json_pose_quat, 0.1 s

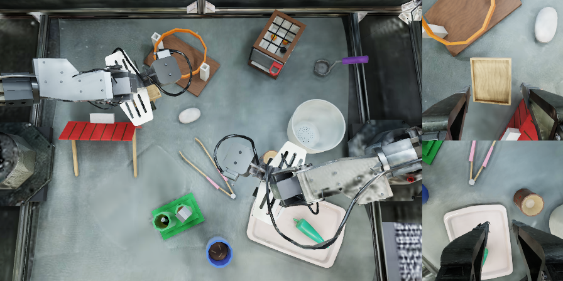R -64 -136 145, 10 13 -99, 89 -46 3, 24. L 155 139 110, 31 -14 -94, -89 -38 -24, 65. Camera -122 -7 845, 21 -2 -98, -1 -100 2
{"right": {"position": [-0.064, -0.136, 0.145], "rotation": [0.031, -0.852, -0.517, -0.077], "gripper": 0.024}, "left": {"position": [0.155, 0.139, 0.110], "rotation": [0.030, -0.813, 0.555, -0.171], "gripper": 0.065}}

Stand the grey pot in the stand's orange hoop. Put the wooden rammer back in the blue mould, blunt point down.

{"right": {"position": [-0.013, -0.176, 0.147], "rotation": [0.009, -0.911, -0.402, -0.089], "gripper": 0.026}, "left": {"position": [0.156, 0.138, 0.112], "rotation": [0.029, -0.813, 0.555, -0.173]}}
